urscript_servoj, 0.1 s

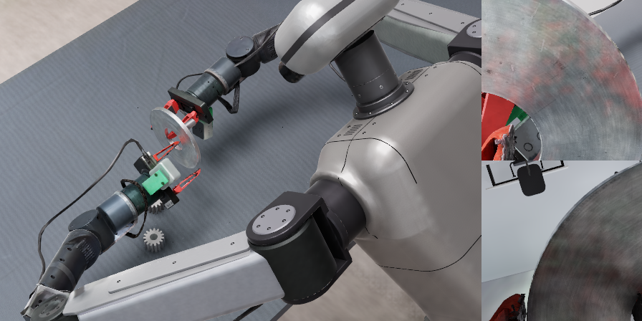R joints 16 156 -97 70 -28 96, 472 58 170, -1 98 -18, -96 4 26, 44. L joints -7 134 -83 -89 40 156, 388 85 159, -2 -100 0, -86 2 -51, 59. Camera -291 652 1247, 43 -46 -78, -73 -68 0
servoj([0.2747, 2.7240, -1.6931, 1.2267, -0.4879, 1.6774]) # right
rq_move(140) # right
servoj([-0.1261, 2.3418, -1.4527, -1.5521, 0.6967, 2.7175]) # left
rq_move(99) # left

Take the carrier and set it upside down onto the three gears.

rq_move(255) # right
servoj([-0.1259, 2.3539, -1.4577, -1.5497, 0.6985, 2.7150]) # left
rq_move(97) # left
